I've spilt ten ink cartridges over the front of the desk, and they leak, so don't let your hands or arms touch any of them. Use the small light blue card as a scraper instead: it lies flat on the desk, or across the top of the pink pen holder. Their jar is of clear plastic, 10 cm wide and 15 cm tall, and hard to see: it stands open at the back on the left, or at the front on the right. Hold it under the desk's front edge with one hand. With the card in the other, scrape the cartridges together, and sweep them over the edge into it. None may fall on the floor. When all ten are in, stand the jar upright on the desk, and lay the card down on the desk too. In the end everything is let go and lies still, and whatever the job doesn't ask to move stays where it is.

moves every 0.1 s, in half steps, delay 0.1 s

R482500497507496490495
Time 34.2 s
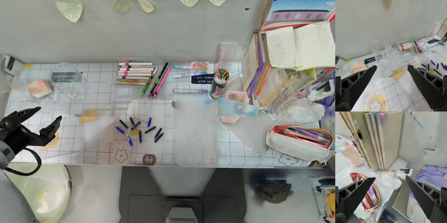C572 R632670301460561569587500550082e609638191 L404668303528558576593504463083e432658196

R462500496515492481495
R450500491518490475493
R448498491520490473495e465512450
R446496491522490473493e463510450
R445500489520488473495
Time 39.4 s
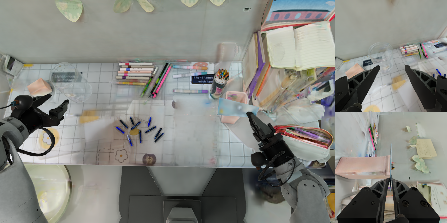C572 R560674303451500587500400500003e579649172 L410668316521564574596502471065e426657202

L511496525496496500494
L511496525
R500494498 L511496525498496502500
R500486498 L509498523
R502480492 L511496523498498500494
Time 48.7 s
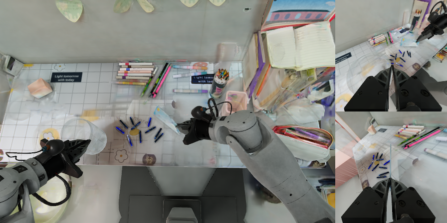C572 R502699299428566523559540570002e595653218 L438670280542570557580500441005e430644169

R492514506496500500498 L508500474498506500495e492470471
R494512506e505492520 L505500476e490466469
R496510506e511490521 L506504472500504502495
R502508504 L508502472500506500495
R498506502 L506500474
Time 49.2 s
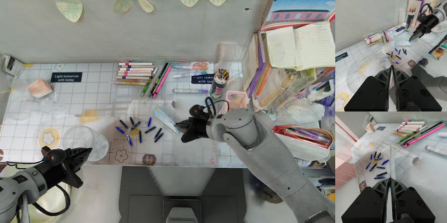C572 R501702300428566521559542569003e595652222 L440670273545570555577500436005e431638161

R500504502 L508500464500506500495e502464468
Re511490513 L513500455500510500495e507454458
Re513488515 L511506447496510502495
R502502502 L513502449498508500495
L515500449498508500495
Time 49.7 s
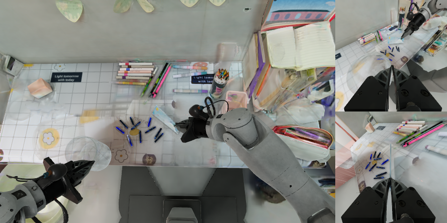C572 R500702300428566521559542569003e596651224 L444670262549570551572501430005e434630154

L513502449498508500495e514446463
Re515486515 L513502451498508500495e512442465
Re517484517 L513504445496510500496
L510504459498508500495
L506506470
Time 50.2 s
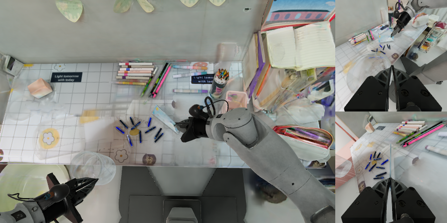C572 R501702301428566521559542569003e598649225 L447670252553570547566500425005e439621147

L505508476500504500495
L507510476
Re515484515 L505514478498504500495
Re515484517 L507516478498506500495e502486494
R504502500 L507520482
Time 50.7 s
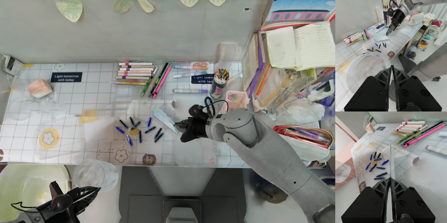C572 R500702301428566521559542569003e599648226 L449673245555570544562501422005e443617144

L507522486498504500495
L507522488498504500496
L507522490500506500495
Re511486515 L506524492
Re511486515 L506524494500504500496
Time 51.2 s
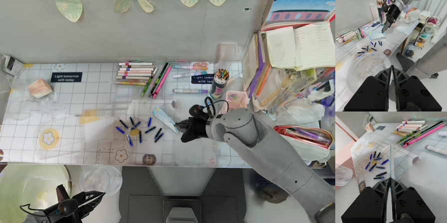C572 R500702300428566521559542569003e600647227 L451678242557571541559500419005e443616144

L508524498
L508524500
L512532501500502498495
L516542501
Re509488513 L518546501500504500496
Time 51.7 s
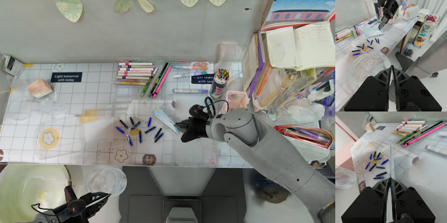C572 R501702301428566521559542569003e601646228 L454686242558571540557500418005e443618145

Re509486513 L516542501
L510526503
L508522502
L508524500500502500495
L508522500
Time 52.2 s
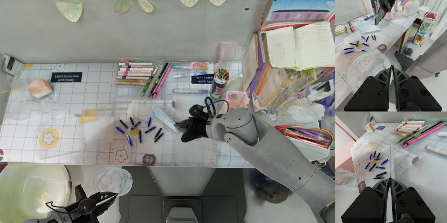C572 R501702301428566521559542569003e602644230 L457694242559571539555500417005e443621146

L506516502e510516505
L506514502e512514505
Re507490510 L506510502
Re507488512 L504510502
L502510502502502500496
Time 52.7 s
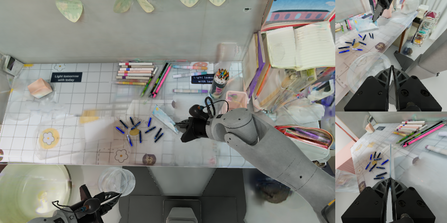C572 R501702301428566521559542569003e603644230 L458697242559571538555500416005e444623147

L502510502
L502510500
L502506500
hold
hold
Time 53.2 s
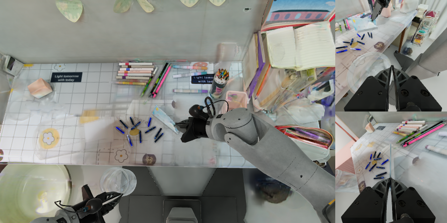C572 R501702301428566521559542569003e603643231 L459699242560571538554500416005e444624147

hold
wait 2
R500504500
R500508500
R500510500498500500498
R498510498
